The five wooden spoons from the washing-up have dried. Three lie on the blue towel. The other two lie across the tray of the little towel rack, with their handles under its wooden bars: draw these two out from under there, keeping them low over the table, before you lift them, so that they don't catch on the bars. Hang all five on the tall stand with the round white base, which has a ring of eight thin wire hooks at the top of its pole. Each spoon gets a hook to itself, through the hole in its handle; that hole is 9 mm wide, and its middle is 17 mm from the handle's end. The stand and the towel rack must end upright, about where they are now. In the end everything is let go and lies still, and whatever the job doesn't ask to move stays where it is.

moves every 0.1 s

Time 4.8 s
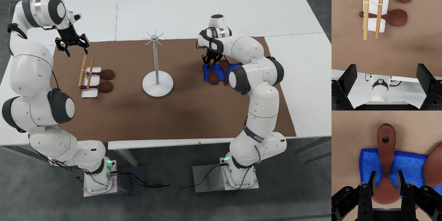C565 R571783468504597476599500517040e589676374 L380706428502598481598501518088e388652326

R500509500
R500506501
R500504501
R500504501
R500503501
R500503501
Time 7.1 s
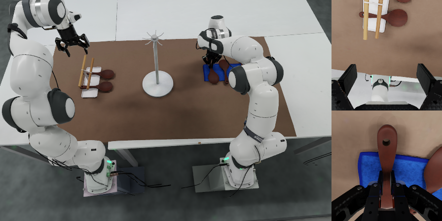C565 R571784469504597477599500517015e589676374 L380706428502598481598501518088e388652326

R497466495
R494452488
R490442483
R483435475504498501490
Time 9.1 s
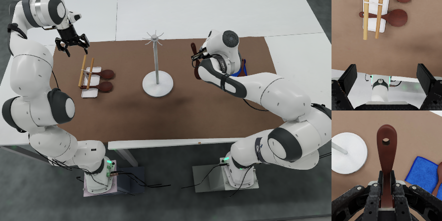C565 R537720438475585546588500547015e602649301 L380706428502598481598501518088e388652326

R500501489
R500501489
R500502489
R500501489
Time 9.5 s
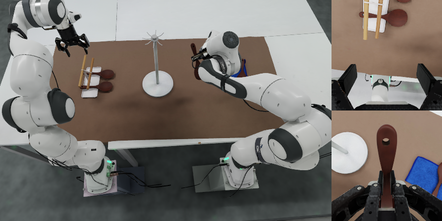C565 R537721437475585547588500548015e602649300 L380706428502598481598501518088e388652326

R501500491
R501499494
R501499498
hold
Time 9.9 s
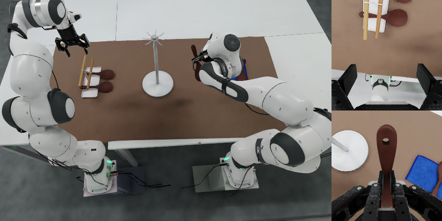C565 R537721434475584547588499548015e603650298 L380706428502598481598501518088e388652326

R499501502
R499501503
R499501503
R499501503
R499501503
R499501503
R499501503
R499501503
R493497500502498501490
R488492496505497503490
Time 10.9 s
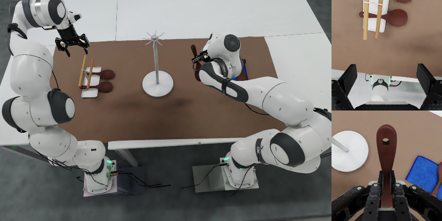C565 R536720435474584548587499549015e603650298 L380706428502598481598501518088e388652326

R478484488510494506490
R471478479514492509490
R464471468518491511490
R461466459520490513490
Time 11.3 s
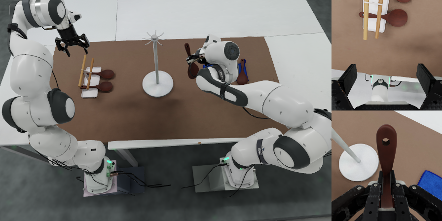C565 R525714432462573557583500555015e605650296 L380706428502598481598501518088e388652326

R458463455517491512490
R456464455514492510490
R457468464508495506490
R458472473504498504490
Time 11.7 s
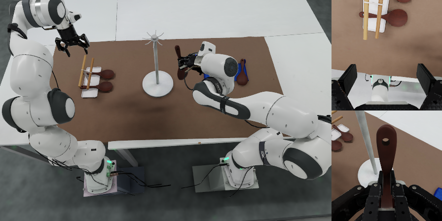C565 R511704421450561562578500563015e610652291 L380706428502598481598501518088e388652326

R462479487
R466482500
R473487509
R477492513
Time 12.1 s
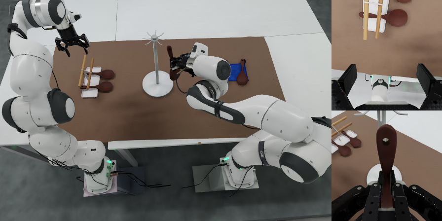C565 R502700417448558562577501563015e606652290 L380706428502598481598501518088e388652326

R482496513
R485497511
R490497508
R494496506
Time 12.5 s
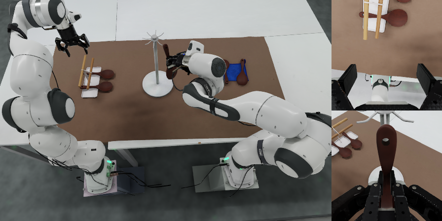C565 R498700419448559562577501563015e603651293 L380706428502598481598501518088e388652326

R497496504
R498496503
R498497502
R498497502
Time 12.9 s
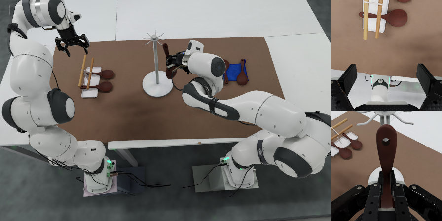C565 R498699420448559562578502563015e602651293 L380706428502598481598501518088e388652326

R499498502
R499499502
hold
hold
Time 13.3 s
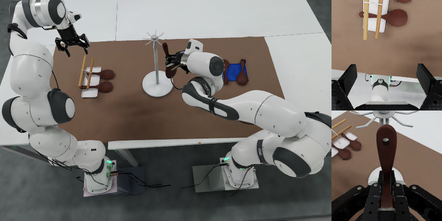C565 R497699420449559563578501562015e602651293 L380706428502598481598501518088e388652326

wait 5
R499501501
R497502504
R496503505
R495503507
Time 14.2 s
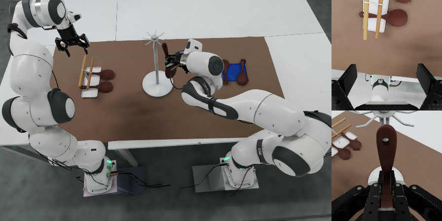C565 R497699421450560562578501562015e601651294 L380706428502598481598501518088e388652326

R496502506
R497500505
R498499504
R498498502
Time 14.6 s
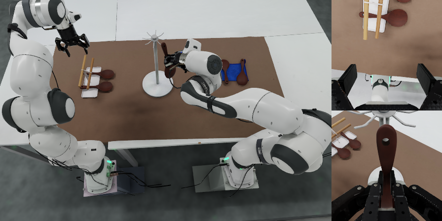C565 R496700422450560562578501562015e600650295 L380706428502598481598501518088e388652326

R499498502
R499499501
hold
hold
hold
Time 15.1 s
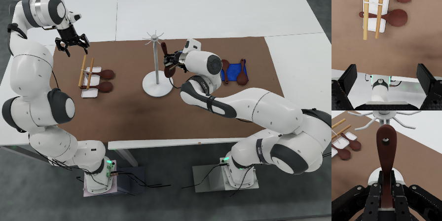C565 R496700422449560562578501562015e600650295 L380706428502598481598501518088e388652326

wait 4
R500500500
R500501501
R500501502
R499502502
R499503502
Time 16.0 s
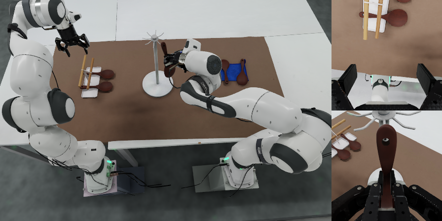C565 R495700423449559562578501562015e600650296 L380706428502598481598501518088e388652326

R498503502
R498503502
R498503503
R498502502
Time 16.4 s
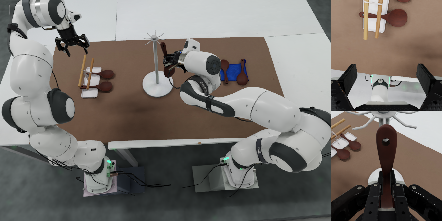C565 R495701423449559562578501562015e599650297 L380706428502598481598501518088e388652326

R499501502
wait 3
R499500501
R498500502
R497500504
R496501505
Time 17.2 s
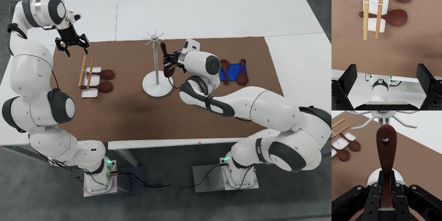C565 R495701424449559563578501562015e599650297 L380706428502598481598501518088e388652326

R495501506
R494501506
R495502506
R495501506
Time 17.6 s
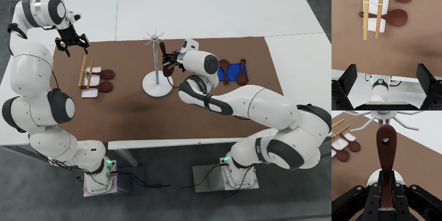C565 R494702425450559563578501562015e598650299 L380706428502598481598501518088e388652326

R495501506
R495501506
R496501504
R497501503
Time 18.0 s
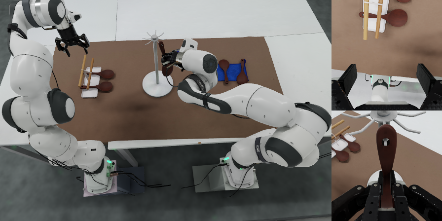C565 R492702426449559563578501562015e597649300 L380706428502598481598501518088e388652326

R498501502
hold
hold
hold
R500501500500500500528
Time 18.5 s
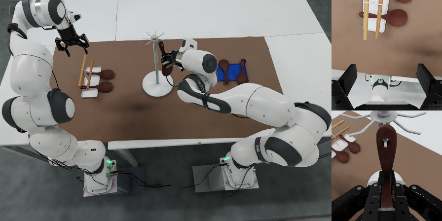C565 R492702426449559563578501562015e596649301 L380706428502598481598501518088e388652326

R501501499500500499528
R505499495500500499528
R509498491500501498516
R520497484499502497500
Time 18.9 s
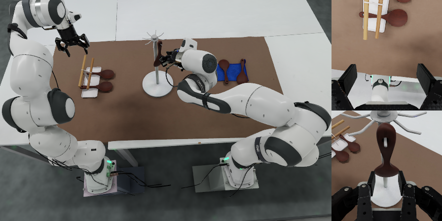C565 R492702426450559563578501562042e597649300 L380706428502598481598501518088e388652326

R531497477499502497500
R551502472498503496500
R568507469497503495500
R583517471491505493500
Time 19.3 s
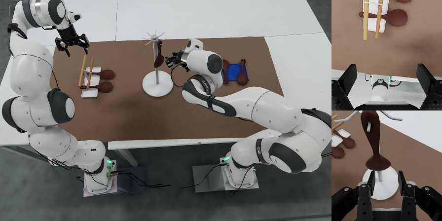C565 R503703425454563563581499559042e600651295 L380706428502598481598501518088e388652326

R591524475487506491500
R592531483482508489500
R589535491479509489500
R585540501477510488500
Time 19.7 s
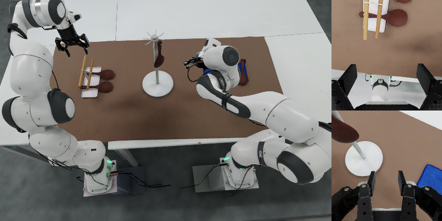C565 R529712424469578554587500550042e606653287 L380706428502598481598501518088e388652326

R582543509477510488500
R576543516476510489500
R570544522475511490500
R565547528474512492500
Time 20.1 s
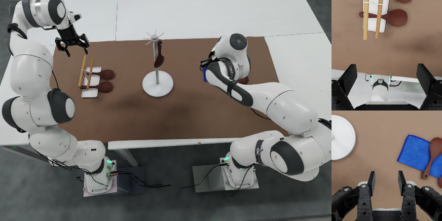C565 R554725429486591538593499537042e602651293 L380706428502598481598501518088e388652326

R562550532473513493500
R559553534474516495500
R556555535474518496500
R552557535477520498500
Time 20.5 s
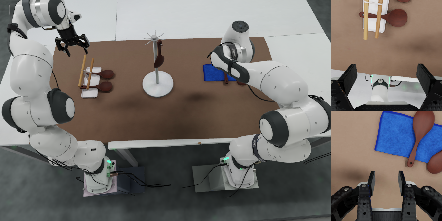C565 R573741439498599516598499520042e598649314 L380706428502598481598501518088e388652326

R550558534480521500500
R547561533485518500500
R544563531489515501500
R535559525493509501500
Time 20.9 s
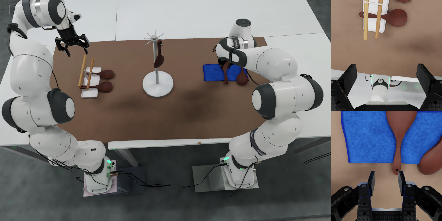C565 R589761450500600502600500500042e598652336 L380706428502598481598501518088e388652326

R526555521497504501500
R514545514
R507537509
R502524505
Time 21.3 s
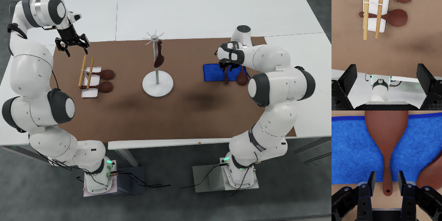C565 R595777455500600500600500495042e598656348 L380706428502598481598501518088e388652326

R501515503
R500506501
R500500500500497501500
R499497499500497501500
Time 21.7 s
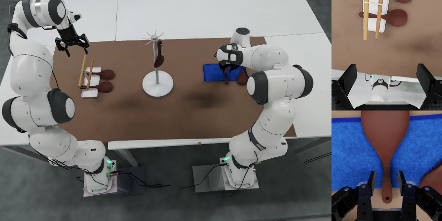C565 R596780455500600500600500495042e598657351 L380706428502598481598501518088e388652326

R499496499500497501500
R499497499500497501500
R498497498500497501500
R498497498
R497497498
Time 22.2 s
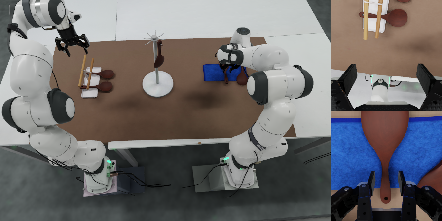C565 R596780456500600500600500497042e598657351 L380706428502598481598501518088e388652326

R497497498
R496498498
R496498497
R497498497
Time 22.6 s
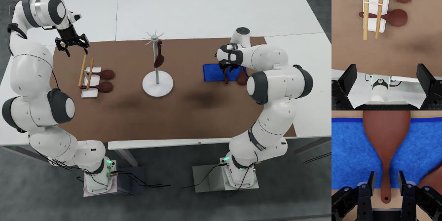C565 R596780456500600500600500498042e598657351 L380706428502598481598501518088e388652326

R498498497
R500498497
R500499497
R500499497
